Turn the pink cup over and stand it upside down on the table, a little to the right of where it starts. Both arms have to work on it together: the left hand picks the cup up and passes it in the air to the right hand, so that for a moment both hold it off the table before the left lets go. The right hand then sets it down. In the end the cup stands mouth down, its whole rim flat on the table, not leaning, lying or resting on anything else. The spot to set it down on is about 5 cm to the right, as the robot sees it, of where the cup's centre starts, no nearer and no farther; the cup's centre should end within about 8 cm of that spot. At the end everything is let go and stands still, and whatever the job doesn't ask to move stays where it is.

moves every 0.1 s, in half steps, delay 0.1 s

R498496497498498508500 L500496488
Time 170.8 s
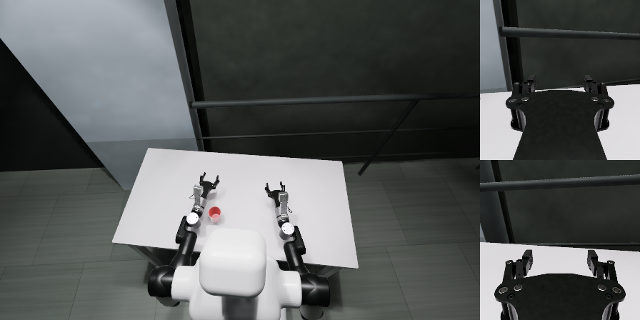C556 R538798412486502599401495486068e563786269 L455797424526495596403502526068e425790280

R495492496495498515500 L499492477497498502500
R492482491493498523500 L499488453494498502500
R487476487492496529500 L497480436494498502500
R490480488495498522500e510498489 L497486447
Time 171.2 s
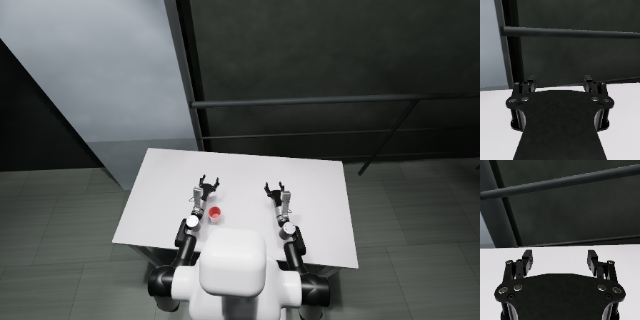C556 R537796411483504599403481484068e562786268 L455795417525498597403503525068e424790274

R490480488494498520500e512496490 L499488446495498503500
R486480485493496523500 L497488436493496504500
R487480487495496522500 L498486442
R487482487493496523500 L499490439496498500500
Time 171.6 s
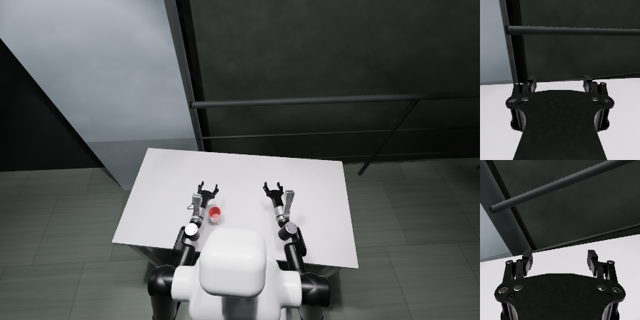C556 R534792409480505598408464483068e562786266 L455792406523501597403502523068e423787262

R486478485493496526500 L496492431492498503500
R487478487495498522500e506498491 L499492439494498502500
R487480487493498523500e510496494 L499494439495498503500
R481480486493496526500 L501498431495498503500
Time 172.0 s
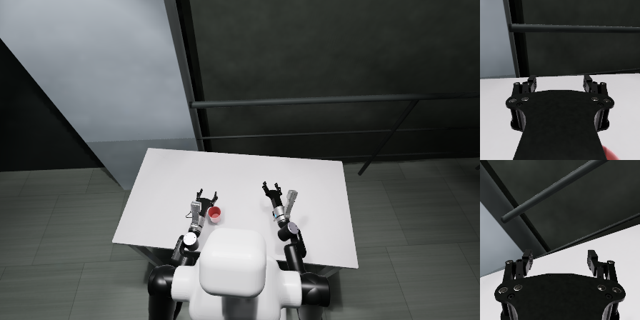C556 R532787406477506597416448484068e561786263 L454789394521505598402502521068e421783250

R484482486494496520500 L502500440494498502500
R487484487494498520500 L503504438494498502500
R484480486493498526500 L503506431494498502500
R485484488493498523500e508498495 L506508439494500502500
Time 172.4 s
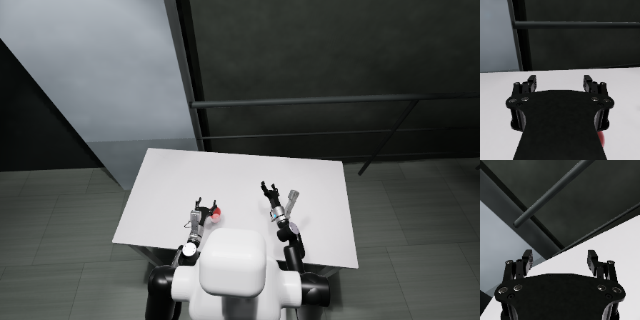C556 R528784403473506596427433484068e560786262 L454789381519509598402501519068e420776239

R485484488493498523500e516496495 L506516439492500503500
R479482485492494524500 L506522432492498503500
R480484487495496522500 L507522441494498502500
R485484488495498522500 L510534449493498500500
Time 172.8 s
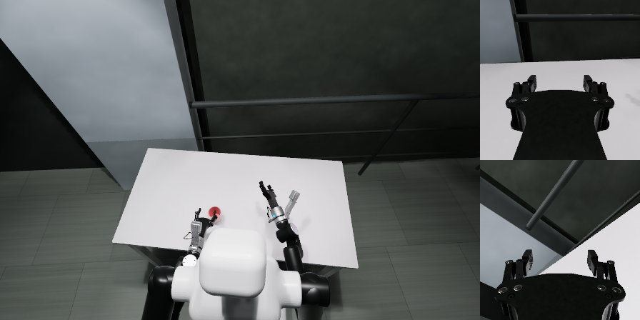C556 R524780401470506595441420486068e560785260 L455792369518513598402500518068e419767229

R481484486491496527500e505498492 L510548449493498500500
R485484488493498523500e515496497 L510548456491498501500
R480486487494498520500 L510558479492498503500
R474486486493496526500 L513566494494498502500
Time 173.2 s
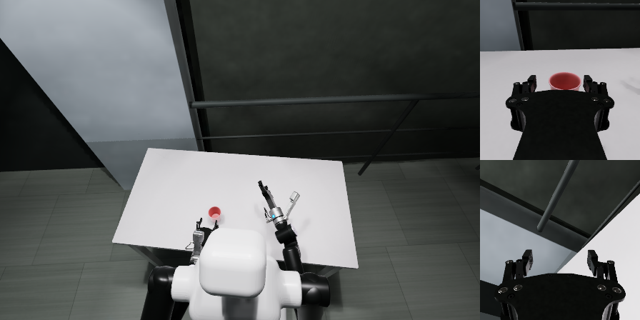C556 R521777399467505594456411490068e559785259 L456800360516518597401500516068e420762224

R477488486495496522500 L512558500494498502500
R481490489494496520500e512498497 L511540517
R480488487493496523500e521496499 L511532528
R481488489495496518500 L509528530498498501500
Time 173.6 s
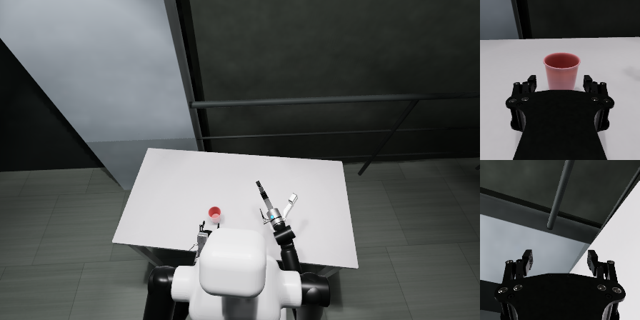C556 R517774396464503593473404493068e558785258 L458811361515521597401500515068e423766227

R486492493496498512500 L507518519
R485494491495498515500 L504506514
R482494490495498518500e513498499 L502504511
R482494490494498516500e520498501 L502502511e490510514
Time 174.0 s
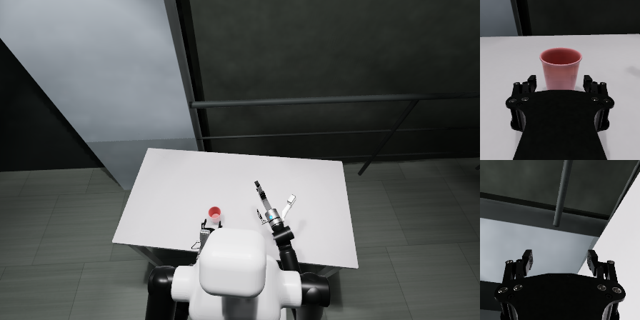C556 R514772395462502593485401496068e558785257 L460814365514522597401500514068e425770230

R485494491496496512500 L502504511e489508512
R490492495499498510500 L503502508
R490494495499498510500 L502502503
R486494493496498512500e513498501
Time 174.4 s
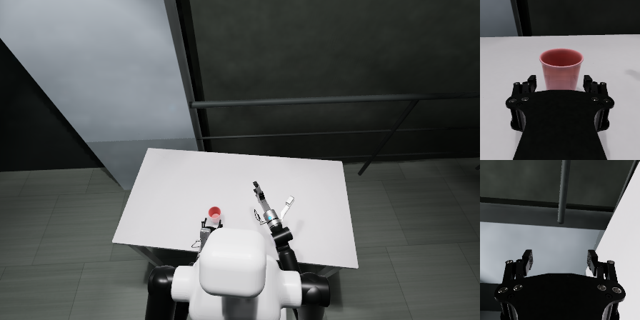C556 R511771393461501592494400498068e560785257 L460814367513522597401500514068e424772232

R486496493496498512500e517498504
R491496497
R497498499
hold
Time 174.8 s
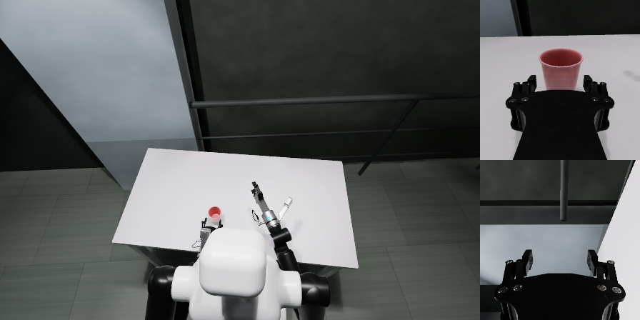C556 R510771392460500592500400500068e561784257 L460814367514522597401500514068e424772232

hold
L503504515
L506510532
L507508541
L508508542
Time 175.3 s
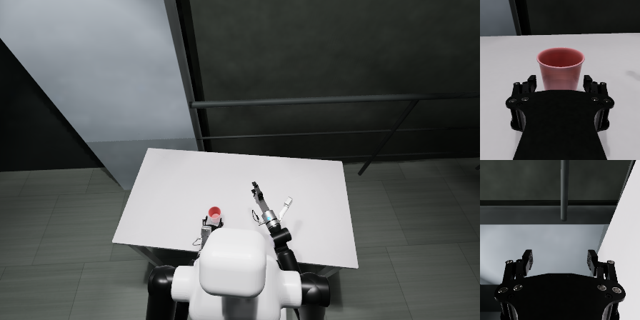C556 R510771392460500592500400500068e561784257 L460816371514522596401499514068e425775235

L506506532
L504502521
L504500509499500498480e491506513
L502500503499500498480e490502506
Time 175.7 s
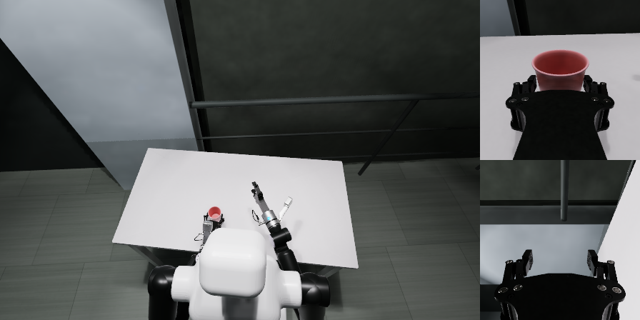C556 R510771392460500592500400500068e561784257 L461817376514522597401500514065e426778240

L501498502501502502487
L500498500501500502489
L500498500500500500489
L500498500502500499489
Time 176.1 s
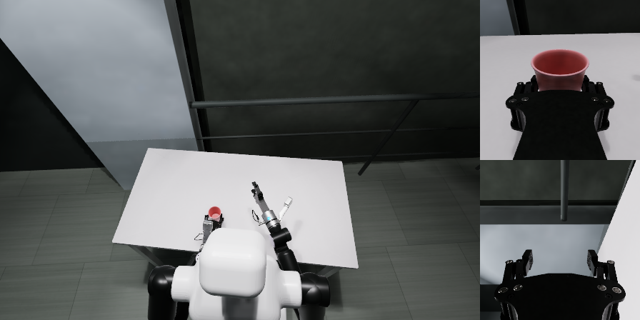C556 R509771392460500592500400500068e561784257 L462817376514523596401499514060e425778240

L501490502
L502488503
L508470512497500492490
L512458516496500483490
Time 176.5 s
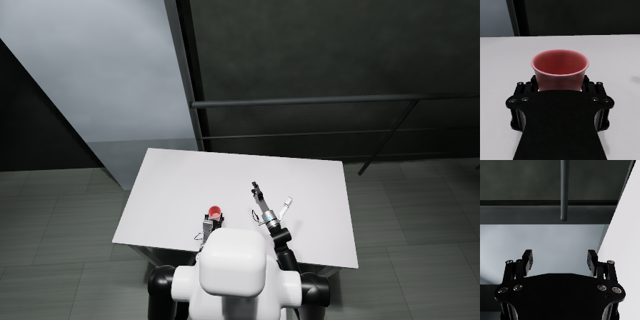C556 R509771392460500592500400500068e561784257 L462816377515523596401501515060e425779241

L515446524499500472490
L516450525496500464490
L517450530495500463490e506512520
L518450531495500463490e505516526
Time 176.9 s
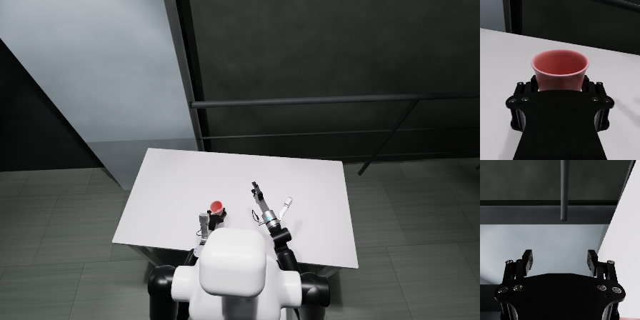C556 R509771392460500592500400500068e561784257 L466807381520524595404523515060e428780242

L521450532496502464490
L521452532496502464490
L520454535495500463490
L520456535495500463490e509518537
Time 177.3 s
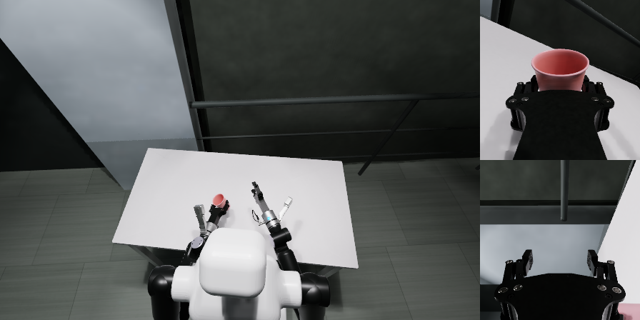C556 R509771392460500592500400500068e561784257 L471799386528522593414549514060e431783247

L521456536495500463490e501518542
L523458535494500466490
L523460535495500463490
L521462536495500463490e508514542
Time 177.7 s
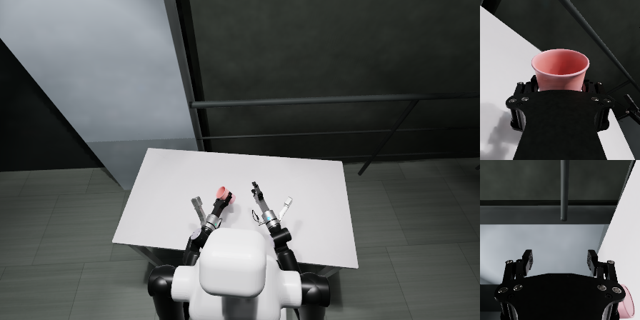C556 R509771392460500592500400500068e561784257 L476791393534518592431572512060e434787255

L521464536493500464490e497514547
L525462536494502466490
L527462535495502463490
L523462535495500463490e508508542
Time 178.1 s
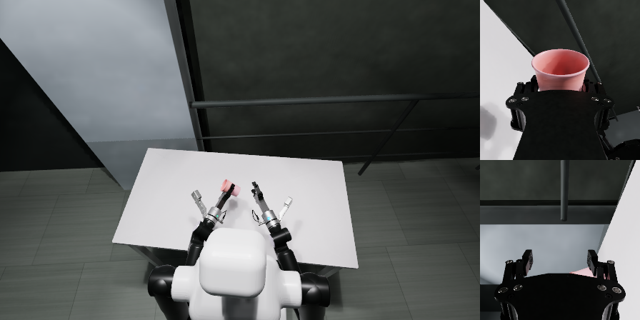C556 R509771392460500592500400500068e561784257 L482784400540512591454588508060e437789263

L521464536493500464490e496508545
L524464534494502466490
L524462534493500464490
L522462534492500462490e510504541
